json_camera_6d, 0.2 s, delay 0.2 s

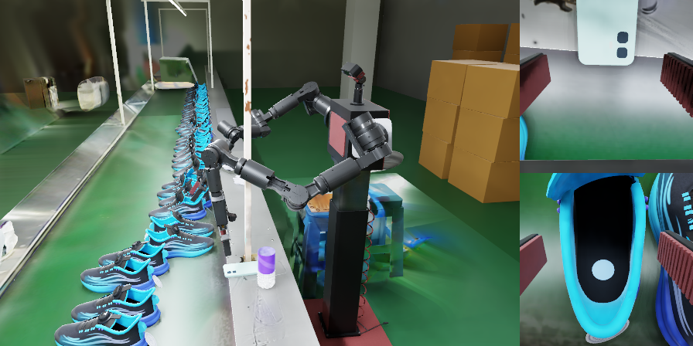R -325 115 1859, -59 80 13, -24 -33 92, 85. L -121 275 1424, 12 92 37, 22 34 -92, 85. Camera 847, 0 -94 -34
{"right": {"position": [-0.325, 0.115, 1.859], "rotation": [-0.774, -0.506, -0.380, -0.235, -0.327, 0.915], "gripper": 0.085}, "left": {"position": [-0.121, 0.275, 1.424], "rotation": [0.968, -0.194, 0.161, 0.220, 0.336, -0.916], "gripper": 0.085}}

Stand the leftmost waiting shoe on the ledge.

{"right": {"position": [-0.339, 0.139, 1.866], "rotation": [-0.774, -0.507, -0.379, -0.234, -0.327, 0.916], "gripper": 0.086}, "left": {"position": [-0.121, 0.275, 1.424], "rotation": [0.968, -0.194, 0.161, 0.220, 0.337, -0.916], "gripper": 0.086}}
